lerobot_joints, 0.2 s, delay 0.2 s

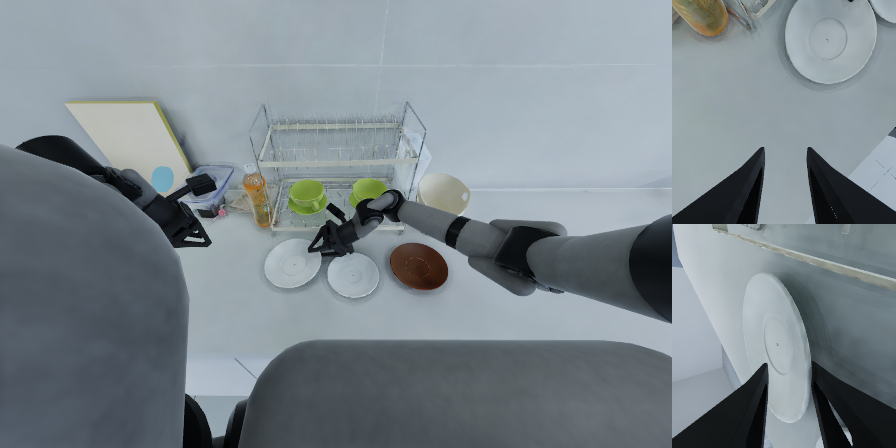R joints -36 12 -50 -69 93 56 -3, 464 120 43, -11 82 -57, 22 -54 -81, 32. L joints -65 92 -73 -110 45 31 -44, 400 355 171, 21 -31 -93, -74 -67 7, 34. Torso joints 689. Base. Camera 63 61 563, 70 1 -72, 0 -100 0
{"right_j1.pos": -36.0, "right_j2.pos": 12.0, "right_j3.pos": -50.2, "right_j4.pos": -69.1, "right_j5.pos": 93.2, "right_j6.pos": 55.9, "right_j7.pos": -2.7, "right_grip.pos": 36, "left_j1.pos": -65.2, "left_j2.pos": 92.0, "left_j3.pos": -72.6, "left_j4.pos": -110.4, "left_j5.pos": 45.3, "left_j6.pos": 30.5, "left_j7.pos": -43.7, "left_grip.pos": 37, "t1.pos": 688.7, "forward.pos": 0.0, "left.pos": 0.0, "turn_left.pos": 0.0}

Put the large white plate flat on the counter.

{"right_j1.pos": -36.8, "right_j2.pos": 13.1, "right_j3.pos": -49.8, "right_j4.pos": -69.0, "right_j5.pos": 93.1, "right_j6.pos": 56.8, "right_j7.pos": -3.6, "right_grip.pos": 38, "left_j1.pos": -65.2, "left_j2.pos": 92.0, "left_j3.pos": -72.6, "left_j4.pos": -110.4, "left_j5.pos": 45.3, "left_j6.pos": 30.5, "left_j7.pos": -43.7, "left_grip.pos": 38, "t1.pos": 688.7, "forward.pos": 0.0, "left.pos": 0.0, "turn_left.pos": 0.0}
